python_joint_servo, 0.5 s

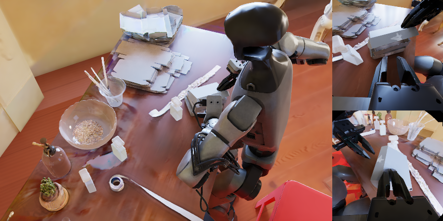R joints 34 -41 1 -32 15 -7 42, 130 -114 91, 50 75 -44, 83 -56 -1, 4. L joints -37 65 -86 -49 -41 16 28, 122 -14 75, 36 -76 -54, -90 -43 1, 19. Camera -60 646 1005, 28 -51 -81, -88 -48 0
right.servo_j([0.589, -0.723, 0.018, -0.557, 0.269, -0.123, 0.727])
right.gripper.move(0.004)
left.servo_j([-0.643, 1.137, -1.497, -0.857, -0.719, 0.287, 0.485])
left.gripper.move(0.019)

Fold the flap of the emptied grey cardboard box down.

right.servo_j([0.530, -0.643, 0.140, -0.414, 0.137, -0.188, 0.694])
right.gripper.move(0.003)
left.servo_j([-0.656, 0.894, -1.555, -0.714, -0.623, 0.342, 0.442])
left.gripper.move(0.003)
